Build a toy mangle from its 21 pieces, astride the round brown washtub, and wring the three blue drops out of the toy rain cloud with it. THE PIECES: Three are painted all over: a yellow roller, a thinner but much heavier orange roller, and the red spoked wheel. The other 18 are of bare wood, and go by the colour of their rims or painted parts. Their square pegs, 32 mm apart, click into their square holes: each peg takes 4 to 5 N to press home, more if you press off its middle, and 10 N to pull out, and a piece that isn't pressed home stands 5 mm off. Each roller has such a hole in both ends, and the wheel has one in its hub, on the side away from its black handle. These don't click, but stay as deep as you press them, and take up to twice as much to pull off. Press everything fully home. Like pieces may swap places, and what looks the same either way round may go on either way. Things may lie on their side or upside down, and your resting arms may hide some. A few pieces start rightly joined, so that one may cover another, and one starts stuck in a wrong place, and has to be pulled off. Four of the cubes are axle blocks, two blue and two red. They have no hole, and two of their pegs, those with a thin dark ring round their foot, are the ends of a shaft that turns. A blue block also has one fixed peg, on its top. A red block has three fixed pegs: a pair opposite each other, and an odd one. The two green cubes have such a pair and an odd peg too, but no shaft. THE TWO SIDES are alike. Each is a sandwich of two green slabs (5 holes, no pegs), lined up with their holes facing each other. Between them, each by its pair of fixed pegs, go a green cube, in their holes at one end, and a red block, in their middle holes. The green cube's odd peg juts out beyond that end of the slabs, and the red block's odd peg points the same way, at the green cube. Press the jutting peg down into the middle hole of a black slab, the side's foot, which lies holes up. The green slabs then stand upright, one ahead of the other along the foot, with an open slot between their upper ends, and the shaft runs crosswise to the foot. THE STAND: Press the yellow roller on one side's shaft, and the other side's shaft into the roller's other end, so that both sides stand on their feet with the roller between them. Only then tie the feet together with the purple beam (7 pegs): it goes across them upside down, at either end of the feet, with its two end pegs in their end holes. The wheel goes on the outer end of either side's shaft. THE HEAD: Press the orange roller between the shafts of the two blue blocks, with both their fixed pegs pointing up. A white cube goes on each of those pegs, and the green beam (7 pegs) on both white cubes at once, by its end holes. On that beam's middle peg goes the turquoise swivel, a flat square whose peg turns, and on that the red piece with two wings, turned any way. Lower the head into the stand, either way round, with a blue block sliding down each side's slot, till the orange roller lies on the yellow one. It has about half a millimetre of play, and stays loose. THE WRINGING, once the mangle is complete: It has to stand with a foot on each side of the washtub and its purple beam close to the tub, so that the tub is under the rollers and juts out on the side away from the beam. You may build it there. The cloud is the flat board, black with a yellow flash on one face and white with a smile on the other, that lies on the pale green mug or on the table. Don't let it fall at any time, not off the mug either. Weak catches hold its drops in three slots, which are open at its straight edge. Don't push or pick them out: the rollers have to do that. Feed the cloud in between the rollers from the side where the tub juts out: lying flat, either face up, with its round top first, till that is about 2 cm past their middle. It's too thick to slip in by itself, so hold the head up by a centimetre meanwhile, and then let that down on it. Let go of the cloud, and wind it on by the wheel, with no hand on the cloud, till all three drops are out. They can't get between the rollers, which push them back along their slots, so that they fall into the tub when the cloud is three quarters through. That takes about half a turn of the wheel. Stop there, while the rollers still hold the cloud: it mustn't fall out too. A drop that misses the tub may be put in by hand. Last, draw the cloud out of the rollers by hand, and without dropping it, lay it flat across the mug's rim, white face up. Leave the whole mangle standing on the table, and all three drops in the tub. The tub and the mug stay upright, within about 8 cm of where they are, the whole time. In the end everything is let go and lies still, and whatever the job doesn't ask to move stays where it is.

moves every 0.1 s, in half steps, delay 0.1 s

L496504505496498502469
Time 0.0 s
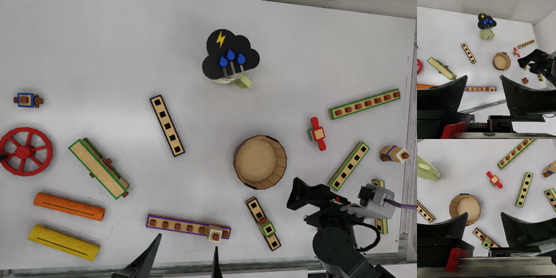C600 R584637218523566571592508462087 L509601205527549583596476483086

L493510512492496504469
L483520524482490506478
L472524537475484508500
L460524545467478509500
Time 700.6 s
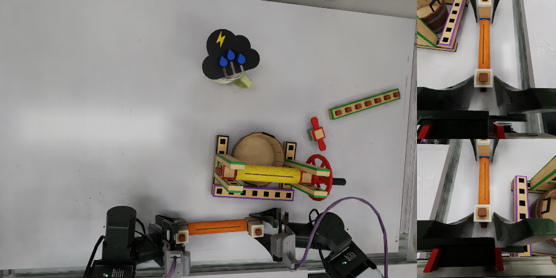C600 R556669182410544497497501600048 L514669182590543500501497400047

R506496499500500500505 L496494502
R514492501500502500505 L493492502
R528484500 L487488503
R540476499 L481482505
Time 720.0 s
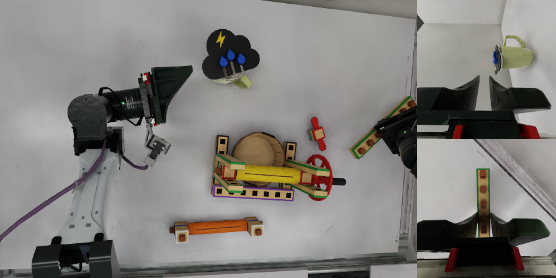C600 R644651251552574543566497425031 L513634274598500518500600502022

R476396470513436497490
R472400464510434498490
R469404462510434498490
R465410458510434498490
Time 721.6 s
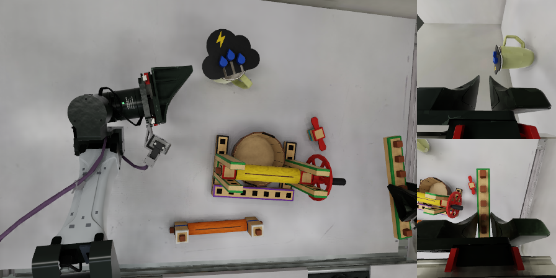C600 R624623220489572568599500517031 L513634274598500518500600502022

R466474475504472501490
R469476477504476501490
R470476480503476503490
R470478480505478504490
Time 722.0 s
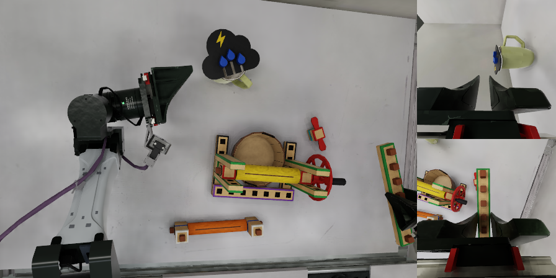C600 R622622216483573566597499526031 L513634274598500518500600502022

R473478486506482502490
R479476494506488502490
R486476499506492502490
R487478503506494502490
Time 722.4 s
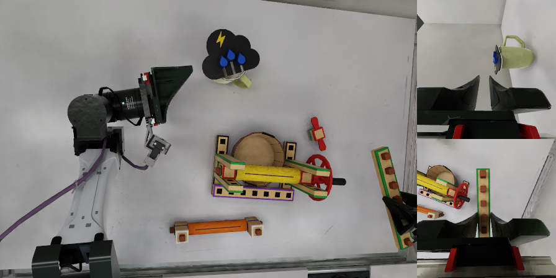C600 R620622215479573565595500530031 L513634274598500518500600502022

R487478503506494502490
R487478503506494502490
R487478503506494502490
R487478503506494502490
R487478503506494502490
R489478501506494502490
R490478502506496502490
R495478503506496502490
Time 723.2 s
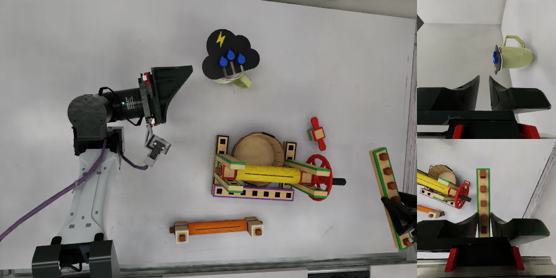C600 R619622214478573565595500532031 L513634274598500518500600502022

R497478503507498501490
R497478503507498501490
R499478504507498501490
R499480504506498499490
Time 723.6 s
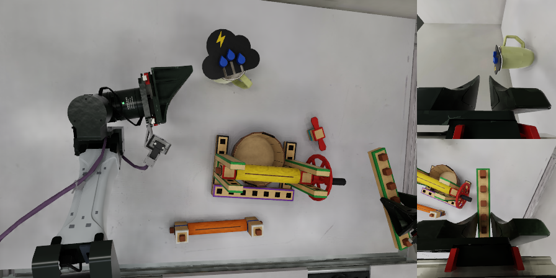C600 R619622214477573565595501532031 L513634274598500518500600502022

R499480504506498499490
R499480504506500499490
R499480504506500499490
R499480504506500499490
R501480506506500499490
R502480504506500499490
R480478484506482499490
R458476463506466499490
R438476446506450499490
R425480436504442501490
R423492437502440501490
